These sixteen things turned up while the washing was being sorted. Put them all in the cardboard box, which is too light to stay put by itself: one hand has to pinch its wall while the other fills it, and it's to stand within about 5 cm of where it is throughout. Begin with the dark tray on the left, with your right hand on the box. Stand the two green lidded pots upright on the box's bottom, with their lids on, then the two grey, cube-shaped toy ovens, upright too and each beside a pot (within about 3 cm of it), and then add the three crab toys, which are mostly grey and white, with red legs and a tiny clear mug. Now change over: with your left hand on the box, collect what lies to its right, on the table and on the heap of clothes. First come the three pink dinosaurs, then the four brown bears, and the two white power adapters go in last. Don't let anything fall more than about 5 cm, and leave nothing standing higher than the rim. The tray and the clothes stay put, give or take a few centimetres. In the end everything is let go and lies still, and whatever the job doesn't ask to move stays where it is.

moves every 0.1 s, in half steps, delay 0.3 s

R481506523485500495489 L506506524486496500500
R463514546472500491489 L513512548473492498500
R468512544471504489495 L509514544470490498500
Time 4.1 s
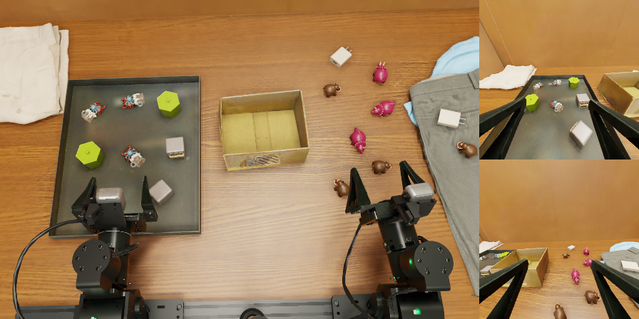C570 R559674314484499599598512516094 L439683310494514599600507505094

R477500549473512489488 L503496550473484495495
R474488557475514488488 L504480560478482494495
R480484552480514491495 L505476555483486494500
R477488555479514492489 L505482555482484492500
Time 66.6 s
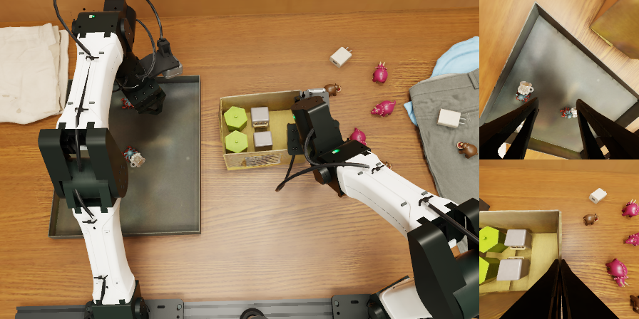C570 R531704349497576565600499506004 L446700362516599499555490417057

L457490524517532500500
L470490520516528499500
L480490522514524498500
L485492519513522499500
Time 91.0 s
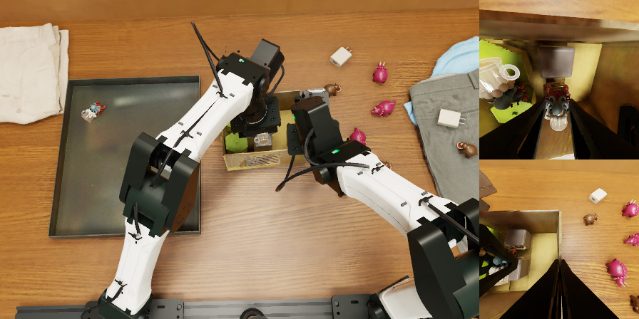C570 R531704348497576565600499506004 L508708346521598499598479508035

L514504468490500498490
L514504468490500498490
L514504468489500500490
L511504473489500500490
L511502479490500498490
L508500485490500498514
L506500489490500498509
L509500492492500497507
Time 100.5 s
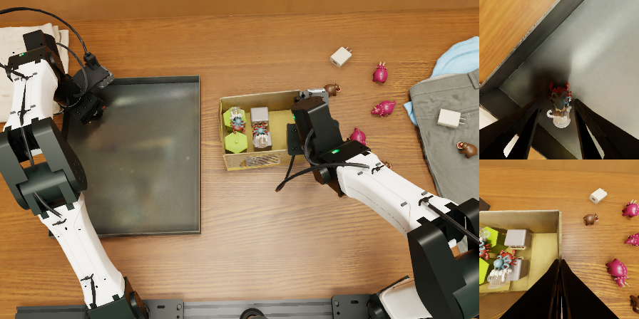C570 R531704348497576565600499506004 L406720368509598516576503435034

L505538485492500497466
L508490479492496497490
L512442475490492498490
L545416469492484500490
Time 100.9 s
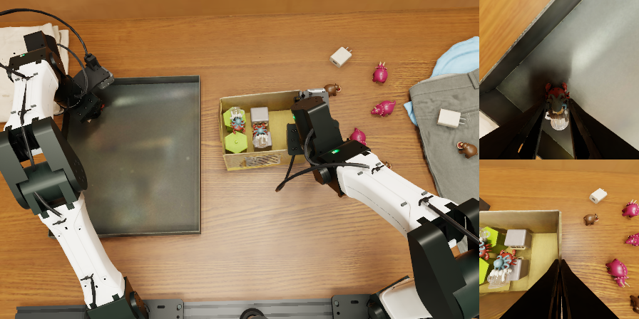C570 R531704348497576565600499506004 L406720368509598516576503435034

L570390486504476504490
L588400491507472507490
L600434480500472506490
L591470472494472505490
L559492472491474505490
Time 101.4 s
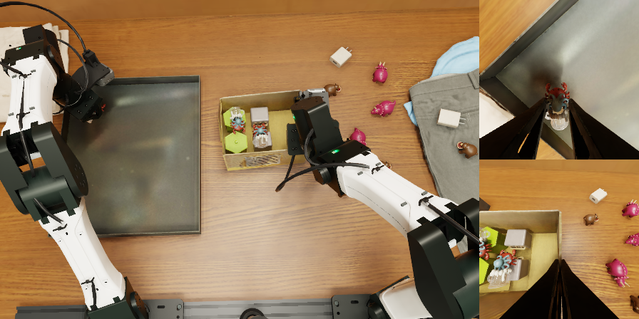C570 R531704348497576565600499506004 L412709363510599513580500441034

L554484476494474505490
L560474479498472507490
L577468477498472507490
L563472482498478507490
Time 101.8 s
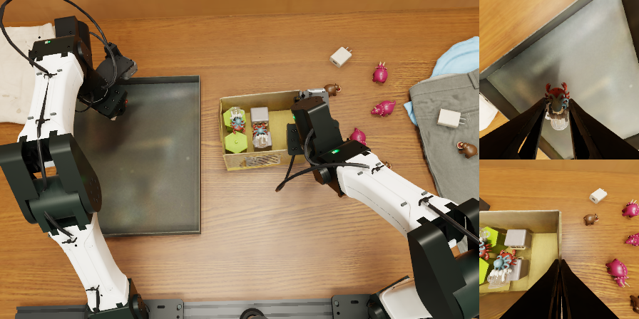C570 R531704348497576565600499506004 L428703360509599513587499450034

L560474479498476507490
L560478473496474507490
L573474470496472507490
L560476476498476507490
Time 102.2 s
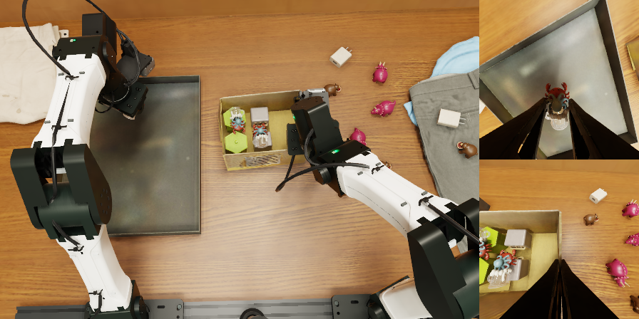C570 R531704348497576565600499506004 L439698359507599514591499458034

L557476476498476507490
L557476473497474508490
L570472472497472508490
L558472483501476507490
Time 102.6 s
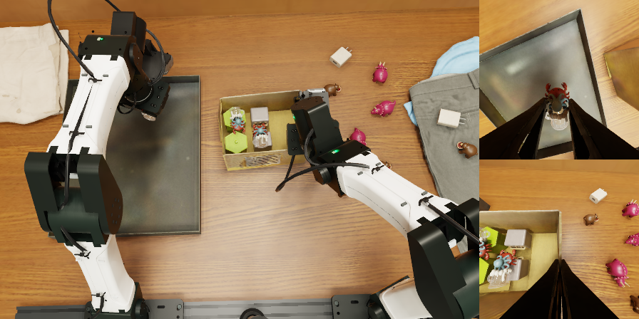C570 R531704348497576565600499506004 L451694356506599513594499467034

L557466490507474507490
L560464490507474507490
L574462488505472509490
L560466493507478507490
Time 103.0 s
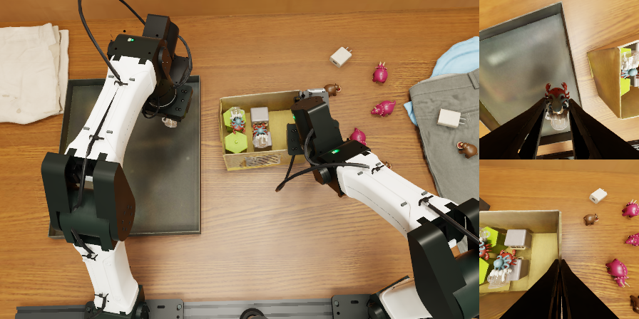C570 R531704348497576565600499506004 L462693351503600509597499476034

L560480493507476507490
L560494488503474509490
L575496484501474510490
L561502492500478508490
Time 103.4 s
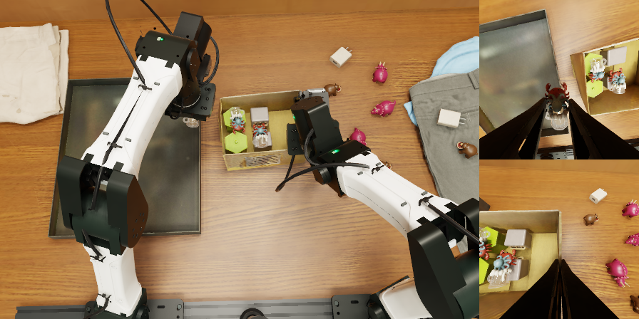C570 R531704348497576565600499506004 L473689349502599510599499483034

L560512493500476508490
L563514491498474510490
L577514485498474510490
L563514491501480510490
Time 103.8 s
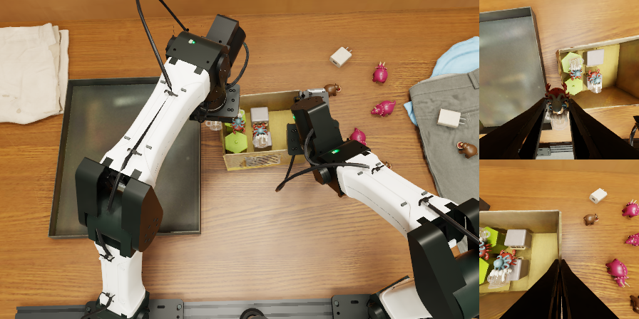C570 R531704348497576565600499506004 L485686346501599510600500493034

L543540490501480510490
L526562492501480510490
L519574488500482511490
L502578479495488513490
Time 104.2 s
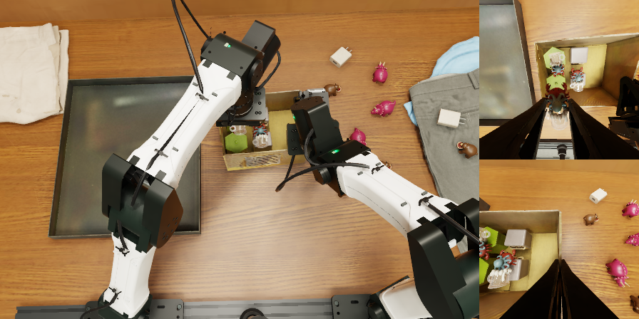C570 R531704348497576565600499506004 L497687343500600509600500501034

L491572479497492514490
L482562481498496513490
L484544483500498511490
L485528487503498509490
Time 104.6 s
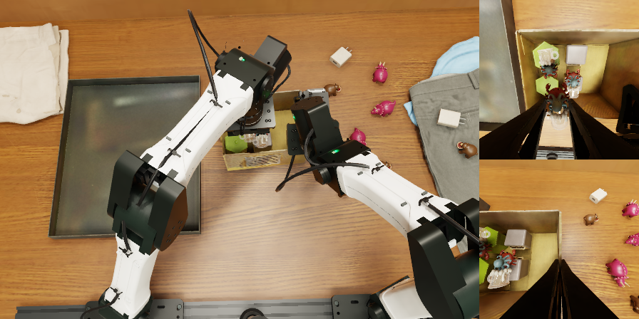C570 R531704348497576565600499506004 L499697341499600509600500508034

L488516490504498507490
L488510490504498507490
L487506493507498507490
L487506493507500507490
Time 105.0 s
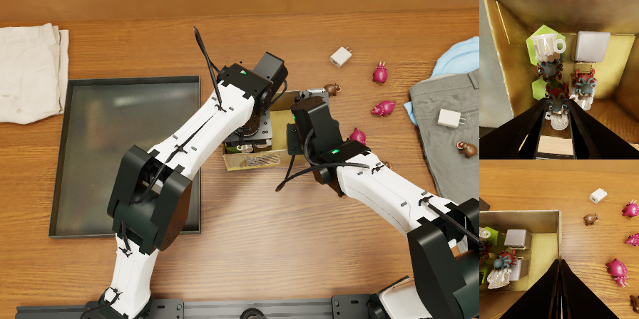C570 R531704348497576565600499506004 L498705339497600506600502508034

L487508493504500507490
L487508493503500509490
L487508493503500509490
L487508493503500509490
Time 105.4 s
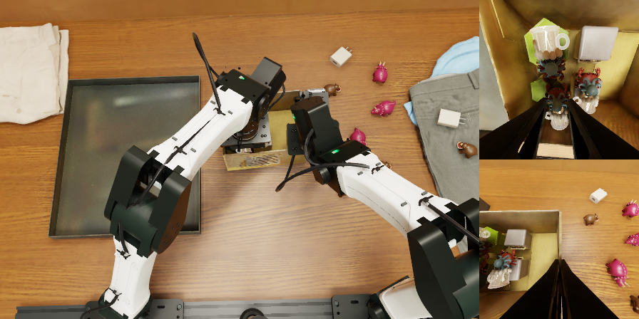C570 R531704348497576565600499506004 L498706339498600507600501508034

L487508493503500509490
L487508493501500510490
L487508493501500510490
L487508493501500510490
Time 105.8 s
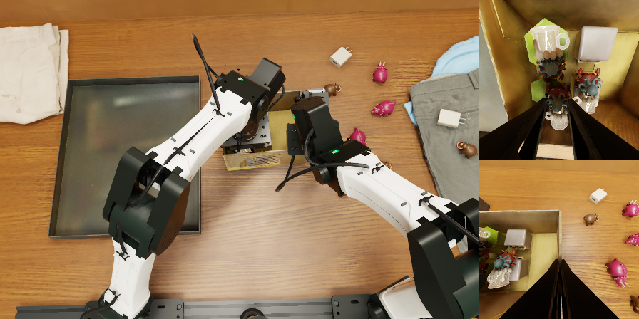C570 R531704348497576565600499506004 L498706339499600508600501508034

L487508493501500510490
L487508493501500510490
L487508493501500510490
L487508493501500510490
L492508494500498508490
L493508496
L494506497
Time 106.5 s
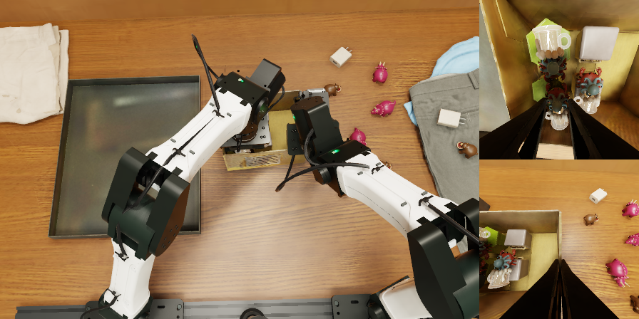C570 R531704348497576565600499506004 L497706338497600509600502508034

L496506498
L497506497
L497506497
L497506497
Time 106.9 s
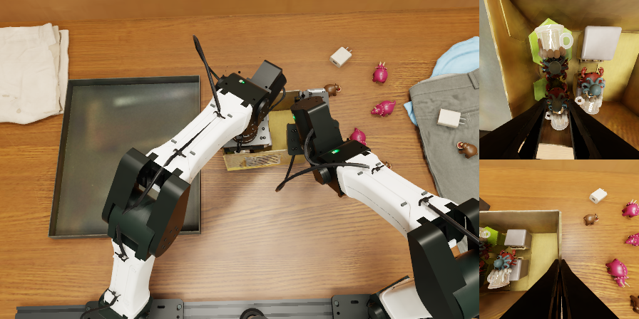C570 R531704348497576565600499506004 L497706338496599510600503508034

L497506497
L497506497
L497506497
L500506497
L500506497
L500506497
L500506497
L500506497
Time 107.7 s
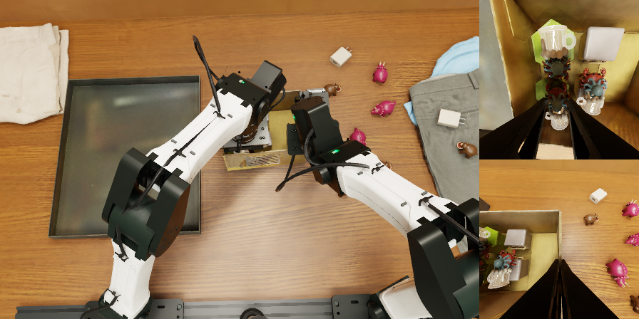C570 R531704348497576565600499506004 L496706338495599510599505509034

L500504497
L501502499
L501500499499502499514
L500498500499502499509
L500498500499500499507
hold
L504468502
L506440500
L508398523507502496500
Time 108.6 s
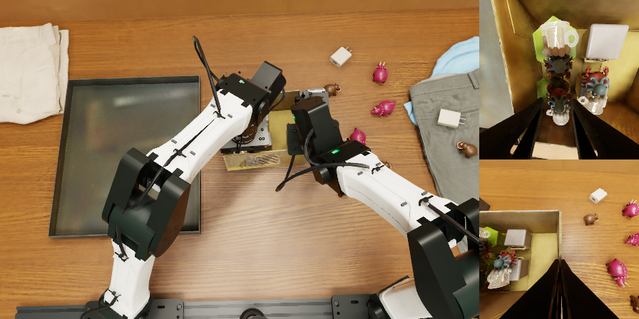C570 R531704348497576565600499506004 L496707338494599509599505509043

L509372544514500492500
L503396550533502491500
L490438542545504493500
L473468520550504500493
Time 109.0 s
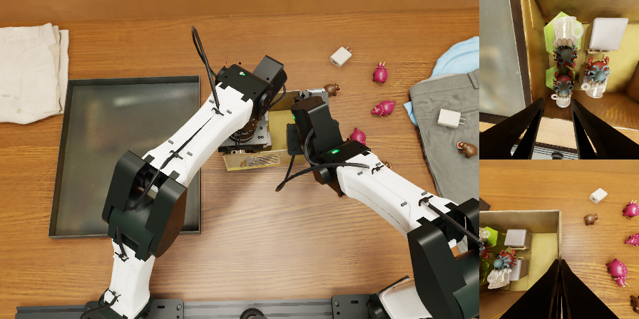C570 R531704348497576565600499506004 L495695336492599506599508509043

L462466509552504503493
L463468505554504504493
L466474502554504504500
L466488502554504507494
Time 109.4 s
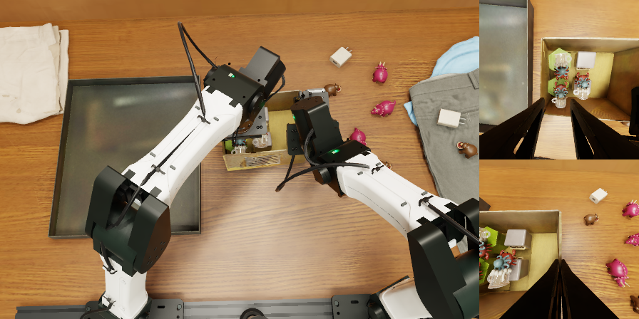C570 R531704348497576565600499506004 L493691341495595530599502510036

L466496502552502509500
L474510505537502510500
L483516508520502509500
L493516513511502506500
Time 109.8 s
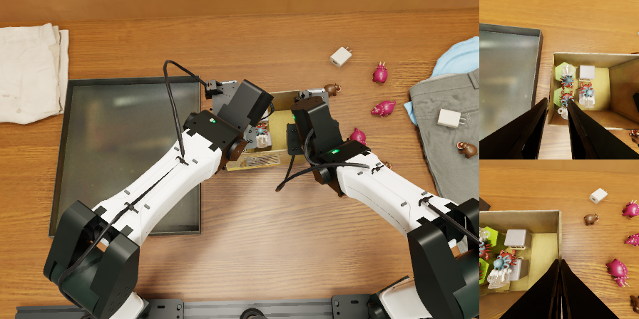C570 R531704348497576565600499506004 L489692341496582557600499509029

L498512513508502503500
L501516510506502503500
L501516510506502503500
L503518509503504503500
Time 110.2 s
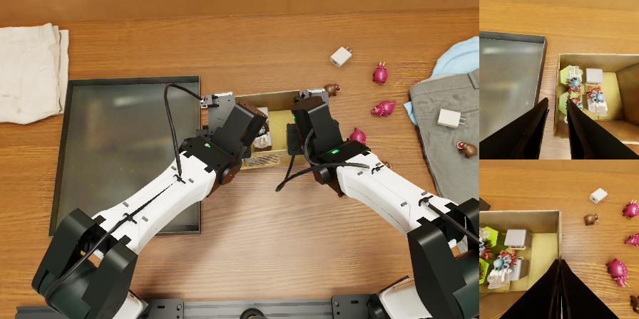C570 R531704348497576565600499506004 L487696341494577563600500510029

L503516509
L503516509503504503500
L503514509
L501510507
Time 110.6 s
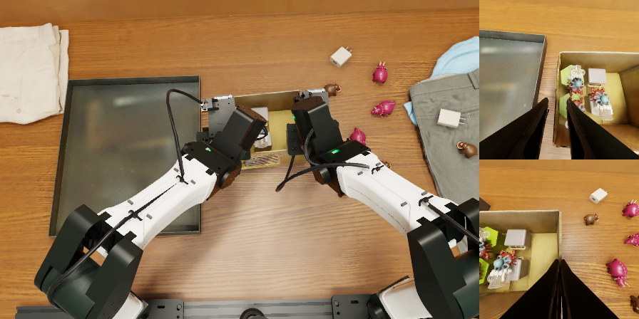C570 R531704348497576565600499506004 L487699341493576564600501510029

L503502509
L503498509
L503498509
L503498509
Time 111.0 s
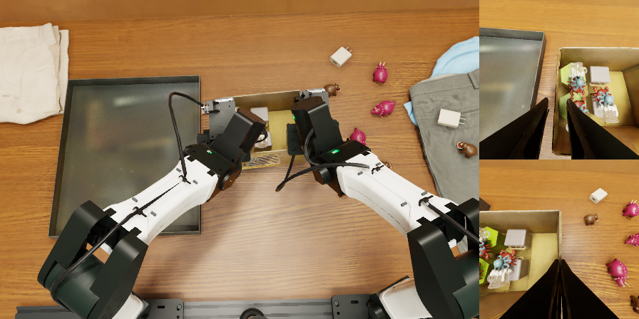C570 R531704348497576565600499506004 L487701341493576564600501509029

L503498509
L503498509
L503498509
L501498507
L501496507
L501496507
L501496507
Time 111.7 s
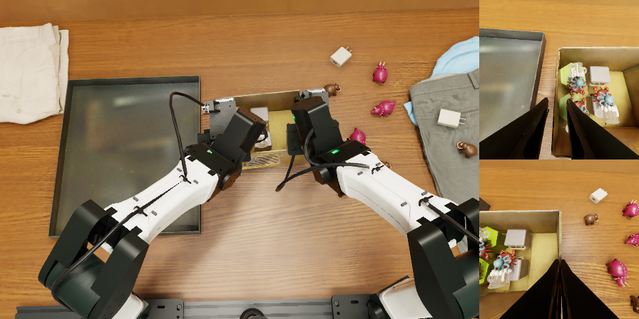C570 R531704348497576565600499506004 L487701342493576565600501509029

L501496507
L501496507
L501496507
L501496507
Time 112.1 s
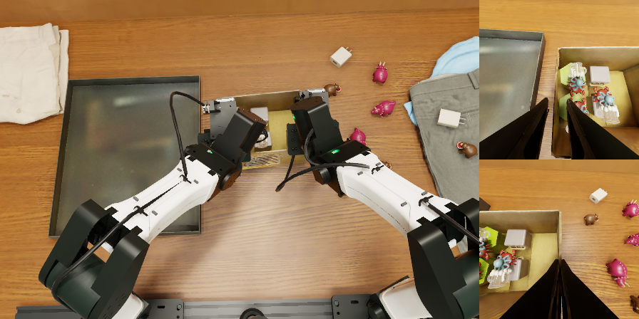C570 R531704348497576565600499506004 L487702342493576565600502508029

L500496506
L501494504
L501494504
L500494506
L501494504
L501494504
L501496504
L501496504
L501496504
L501496504503500500471
L501496504503500500471
L501496504501500499492
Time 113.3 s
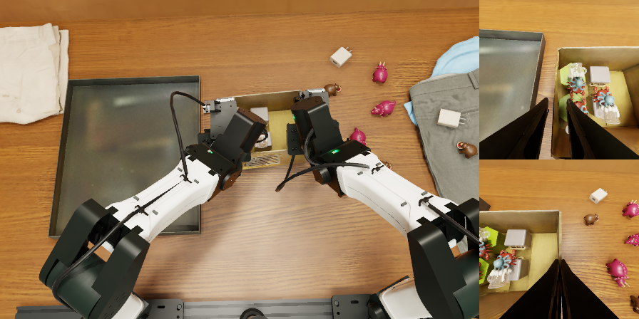C570 R531704348497576565600499506004 L487702342493576565600502508029

L504496502500500497495
L504496502500500497495
L504496502500500497495
R499496499499498501517 L504496502
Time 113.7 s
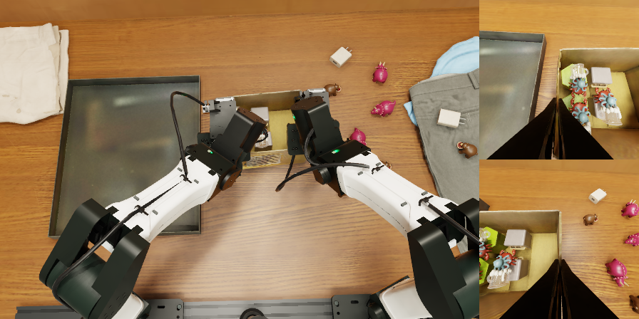C570 R531704349497576565600499506004 L487701342492575565600503508005

R499490499499498501517 L504496502
R496462504500498503524 L504496502
R491430511501498504513 L504496502
R485396522507498507517 L504496502
R484376526512498510511 L504496502
R485386522512498510505 L504496502
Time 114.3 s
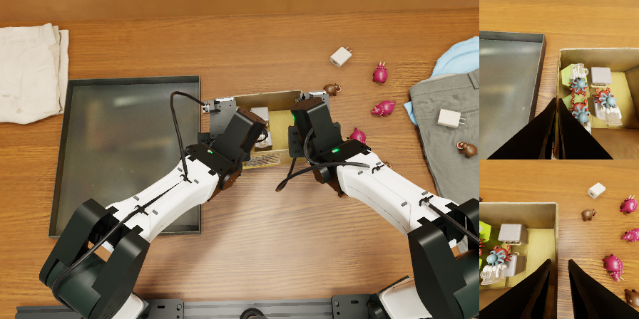C570 R533704347500579561600496505029 L487701342492575565600503508005

R510410531504500510505 L504496502
R533430543496504507505 L504496502
R538444546494502508500 L504496502
R535476549490500510500 L504496502
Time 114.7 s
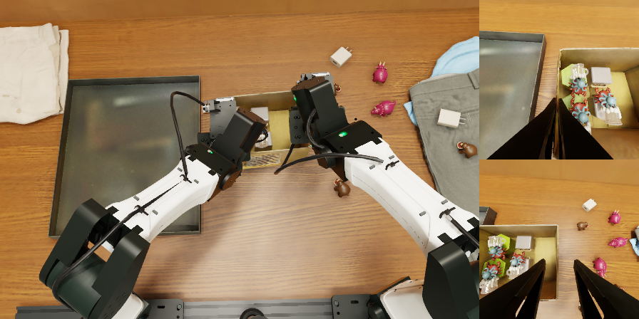C570 R533688350501578562600496504045 L487701342492575565600503508005

R538504546484498509500 L504498502
R542514551483498511500 L503498503
R541518549483498511500 L503498503
R540518551484498512500 L503498503
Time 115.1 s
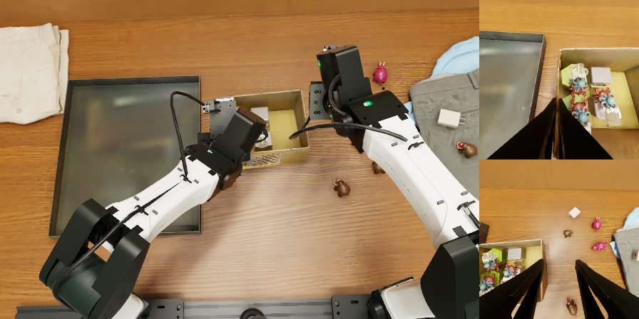C570 R544682357506581558600495496047 L487701342492575565600503508005

R538522552485496514500 L503498503
R538528552487496512505 L503498503
R540532551487496512505 L503498503
R538534549487498512500 L503496503
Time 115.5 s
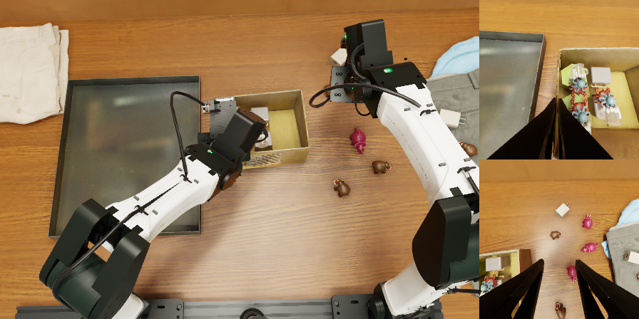C570 R556686365509587549600495492047 L487701342493575565600503508005

R540534551488498514500 L501496501
R540536551488498514500
R540536551488498514500
R541538552488500514506
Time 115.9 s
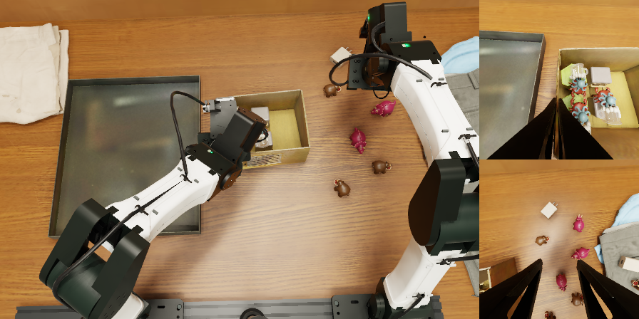C570 R567693372510591541599494488052 L487701342493576565600502508005

R541538552490500515506
R538536549491500514500
R520526536495498513500
R505528531498498513500
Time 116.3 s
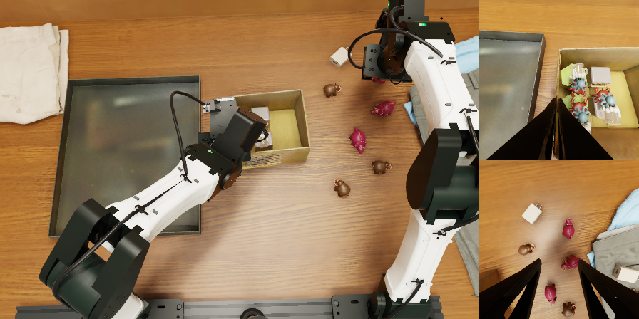C570 R576698379510594533599494485056 L487701342493576565600502508005

R495530527498498513500
R492534524497498514500
R494538517495500513500
R495532515497500514500
